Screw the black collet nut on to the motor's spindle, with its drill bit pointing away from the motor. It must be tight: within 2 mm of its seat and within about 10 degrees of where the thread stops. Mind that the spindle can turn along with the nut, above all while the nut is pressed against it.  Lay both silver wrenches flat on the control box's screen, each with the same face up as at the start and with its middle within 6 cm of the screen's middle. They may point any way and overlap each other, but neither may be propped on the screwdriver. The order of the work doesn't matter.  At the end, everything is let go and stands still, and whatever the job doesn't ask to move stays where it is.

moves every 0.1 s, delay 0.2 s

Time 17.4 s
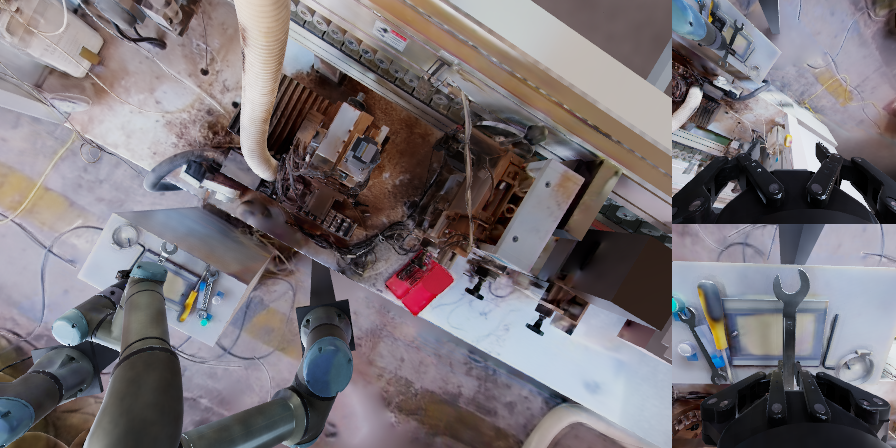C595 R367759191509598518414498551020 L290627219492588546401498487088

R498501498
hold
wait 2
R500504501
R500509501
R500512501
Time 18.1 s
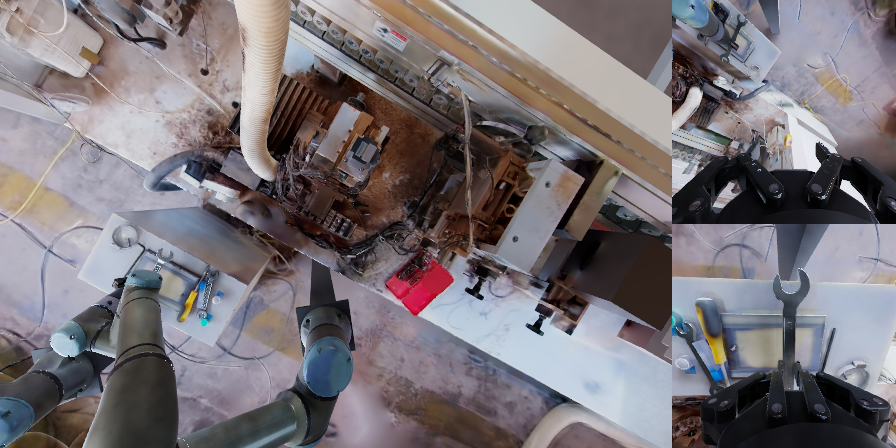C595 R364760187507598520414496550020 L290627219492588546401498487087

R499512501
R499511501
R499512501
R499507501
R499506501
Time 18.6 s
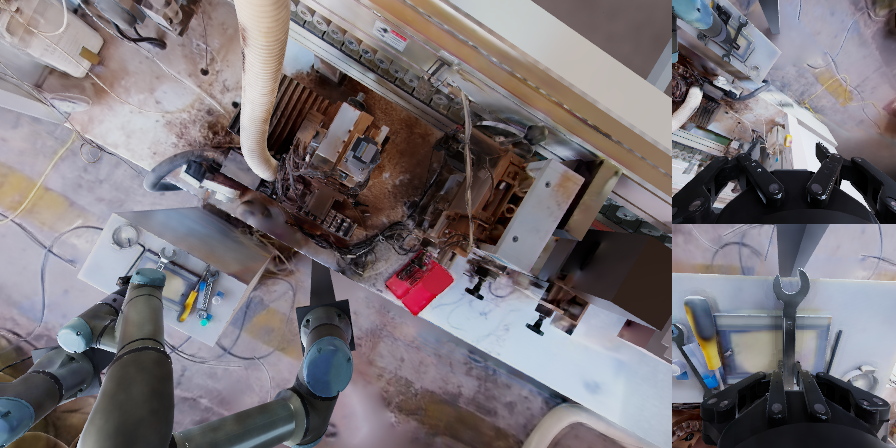C595 R364766187507598520414497550020 L290627219492588546401498487088

R499505501
R499506501
R499505501
R499502501
hold
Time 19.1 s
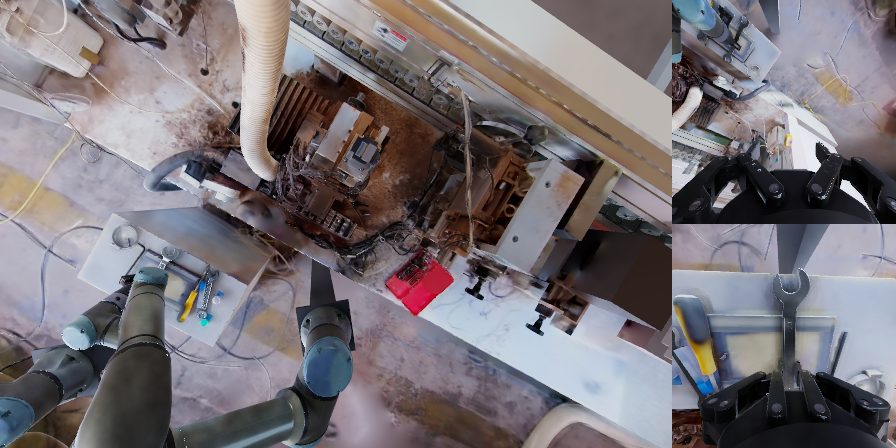C595 R364768187508598520414497550020 L290627219492588546401498487087

R500499501500500500514
R500499501500500500510
R500499501500500500510
R499499500
hold
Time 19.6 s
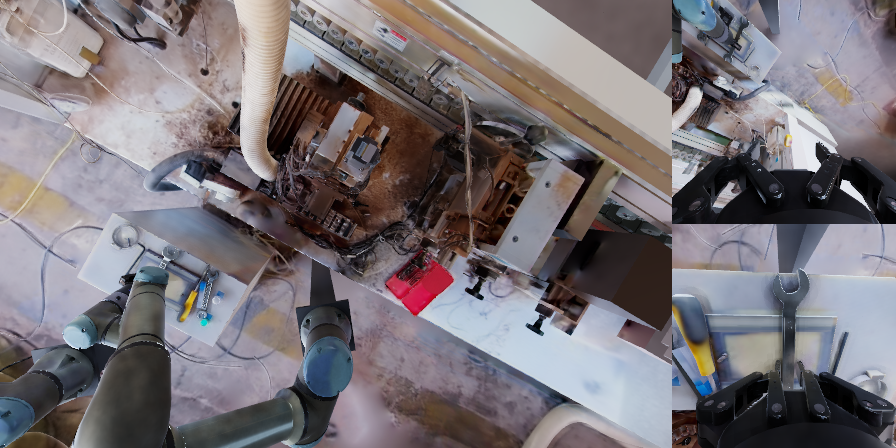C595 R364769187508598520414497550030 L290627219492588546401498487088

hold
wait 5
R500495500
R500490500
R500487500
R501487500
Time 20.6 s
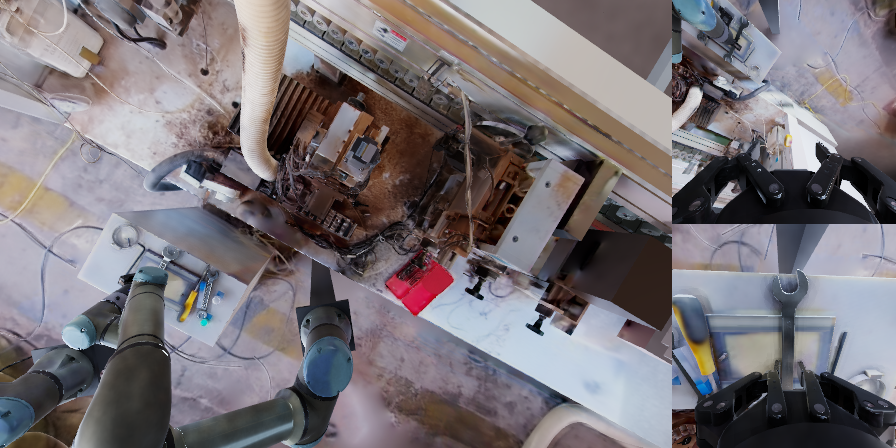C595 R364767187507598520414496550030 L290627219492588546401498487088

R501487500
R501487500
R501492500
R501497500
hold
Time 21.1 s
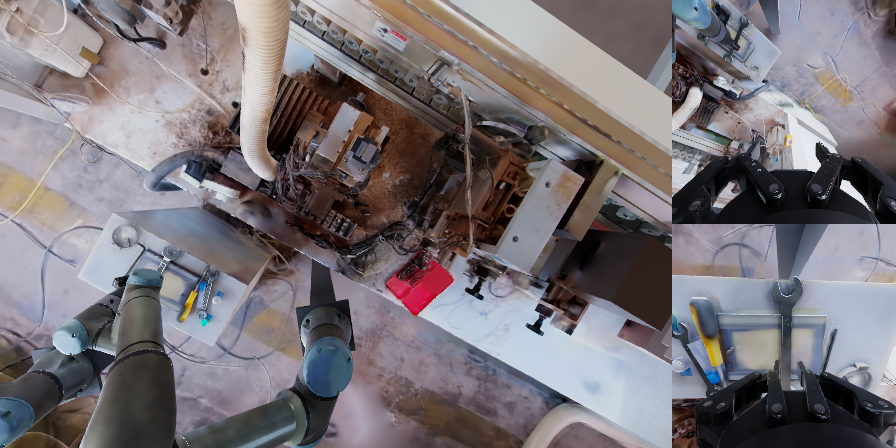C595 R364761187507598520414496550030 L290627219492588546401498487088

hold
R507501498499499500500
R521503493497496500500
R540504485493493501500
R556503477491490501500
R566501471490489502500
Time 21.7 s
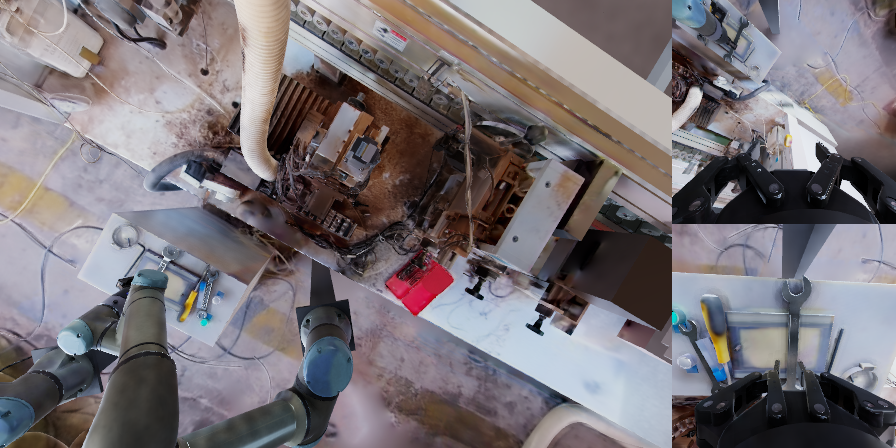C595 R369762185507598518412498548030 L290627219492588546401498487088

R569499467490488503500
R565497467490489504500
R553495471492490503500
R534495481495494502500
R514497491498497501500
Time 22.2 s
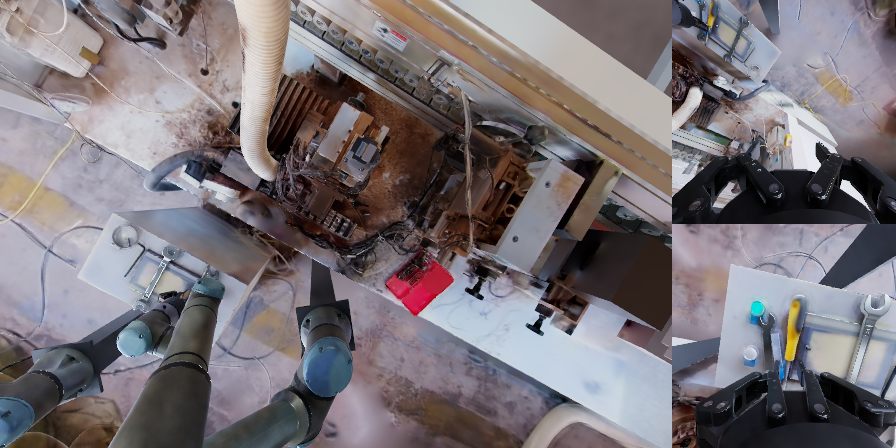C595 R398762171501600503405500532030 L290627219492588546401498487088

R503499498
hold
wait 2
R498501494500498500500
R496503489500496500500
R495504484500495500500
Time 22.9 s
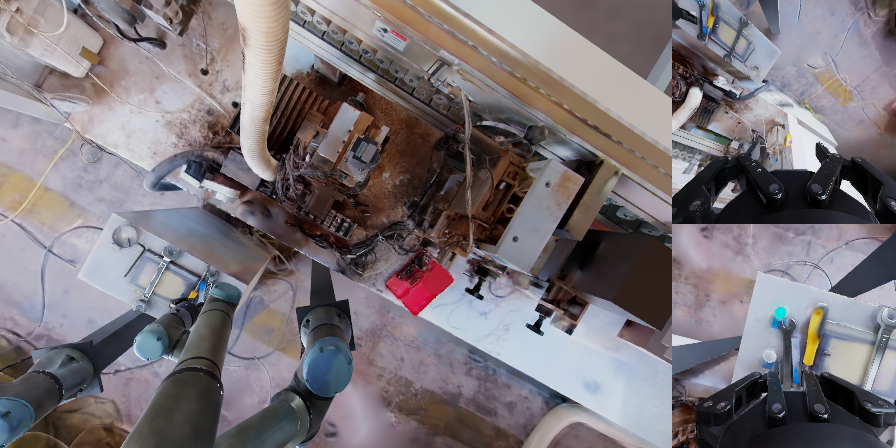C595 R404761167500600500404500528030 L290627219492588546401498487087

R496503487500495500500
R496503487500495500505
R496503486500495500505
R495504484500495500500
R496503486500496500500
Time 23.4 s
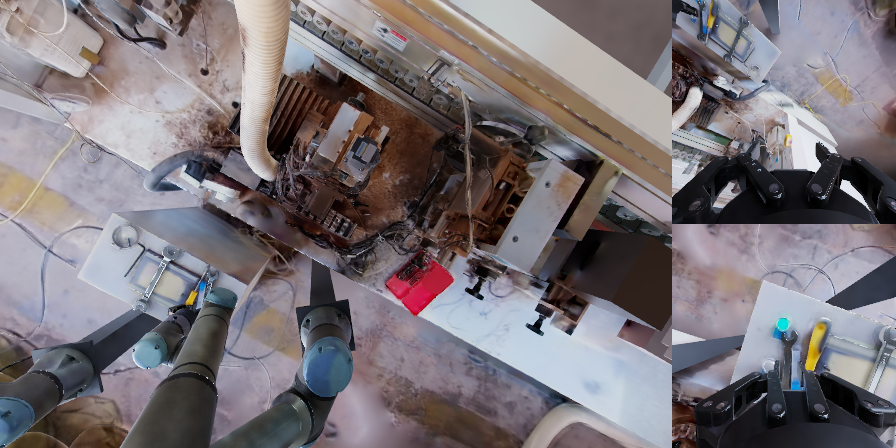C595 R402762161500600500402500520033 L290627219492588546401498487088

R496503487500496500500
R496503488500495500500
R496503487500495500500
R496503489500496500500
R497503491
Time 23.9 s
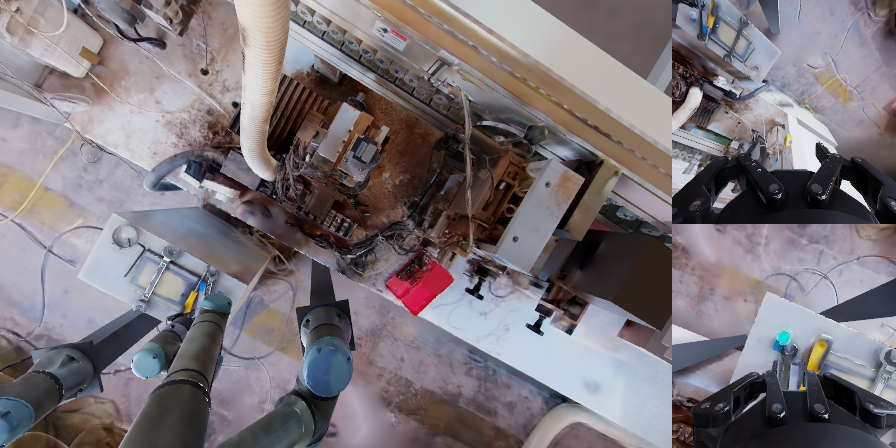C595 R400763154500600500401500512035 L290627219492588546401498487088

R498505494500498500505
R499507496500498500505
R499509498500498500505
R499508498
R499507499
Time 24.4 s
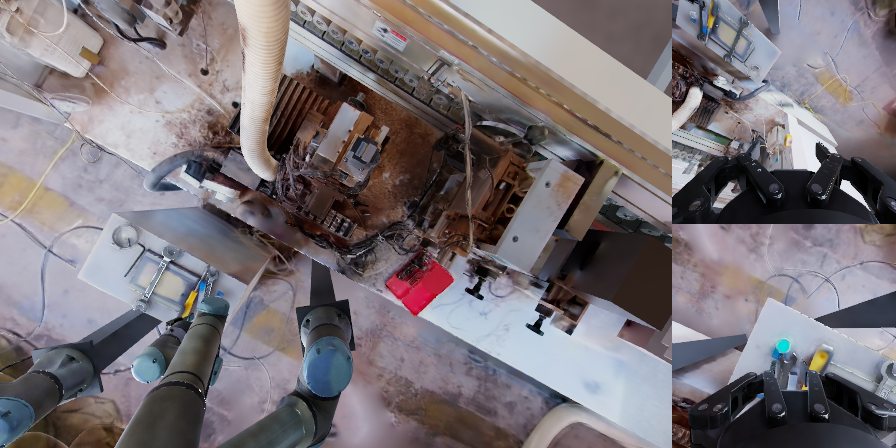C595 R400765152500600500400500509040 L290627219492588546401498487088

R500506499
R500507500
R500505500
R500505500
R499504500
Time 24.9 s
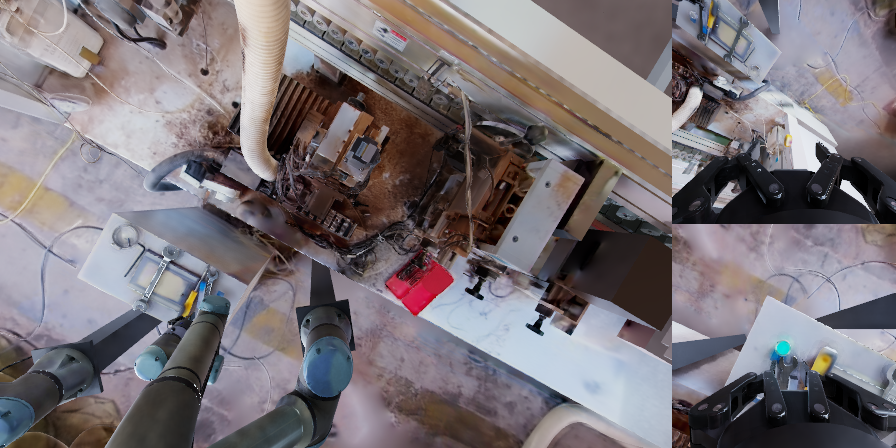C595 R399768151500600500400500508040 L290627219492588546401498487088

R499505500
R499504500
R500504500
R500503500
R500503500
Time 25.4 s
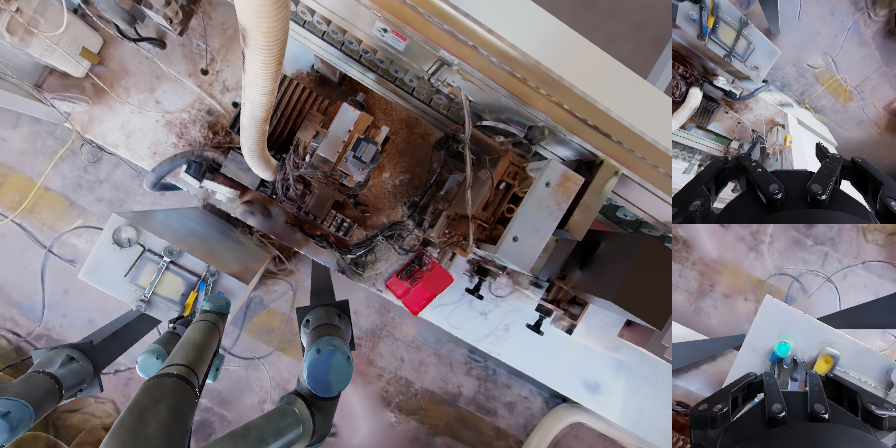C595 R399770151500600500400500509040 L290627219492588546401498487087

R500504500
R500504500
R500504500
R499503500
R499503500
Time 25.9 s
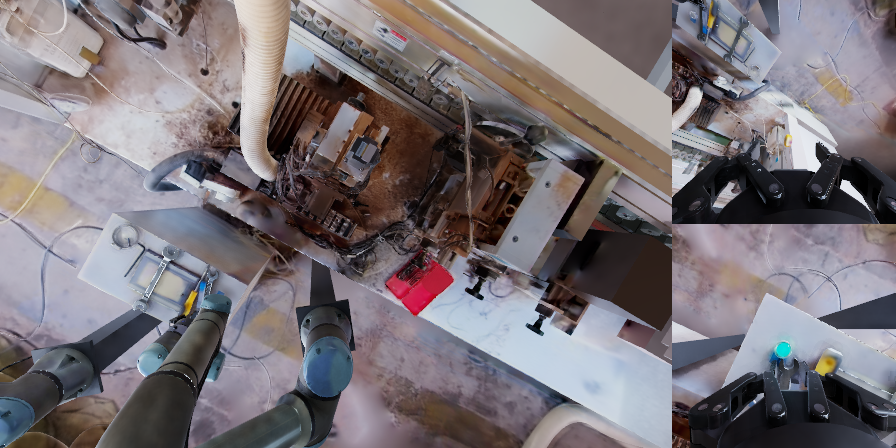C595 R400771151500600500400500509040 L290627219492588546401498487087

R500502500
R500503500
R500503500
R500504500
R500502500
